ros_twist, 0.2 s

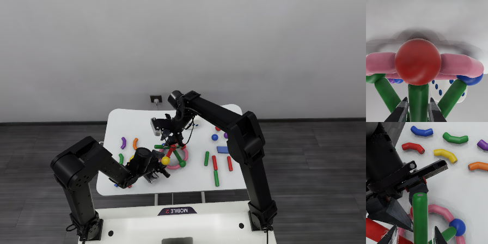R 302 38 159, -30 57 -76, 94 30 -14, 30. L 279 37 57, 53 -59 -61, 74 67 1, 17. Camera -101 -23 925, 54 -2 -84, -5 -100 -1

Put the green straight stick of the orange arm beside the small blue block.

right_twist: {linear: {x: -0.026, y: 0.048, z: -0.067}, angular: {x: 0.00, y: -0.01, z: 0.02}}
right_gripper: {position: 0.030}
left_twist: {linear: {x: 0.004, y: 0.000, z: -0.009}, angular: {x: -0.02, y: -0.01, z: -0.08}}
left_gripper: {position: 0.000}
